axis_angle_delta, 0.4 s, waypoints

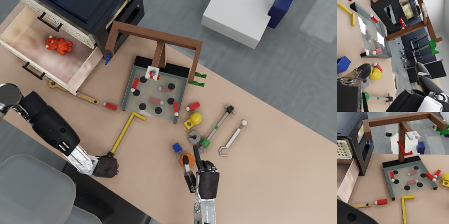R 340 -271 145, 76 62 -20, 40 -20 89, 68, tips 22 -2 163, 10 80 151, -2 34 79, -16 33 80, -26 24 71. L 197 -20 12, 18 7 -98, -5 -100 -8, 19, tips -23 27 160, -10 55 147, 2 34 81, 17 32 80, 27 23 72. Camera 226 -231 1097, 21 8 -97, 39 -92 1

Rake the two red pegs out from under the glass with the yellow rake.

right position: 0.0 0.0 0.1; rotation: -0.64 -0.68 0.35 0.1; gripper: 7.3; thumb: 0.0 0.0 0.0; index: 0.0 -0.1 0.0
left position: 5.8 0.9 -0.1; rotation: -0.95 -0.28 0.13 1.0; gripper: 0.0; index: 0.0 0.0 0.0
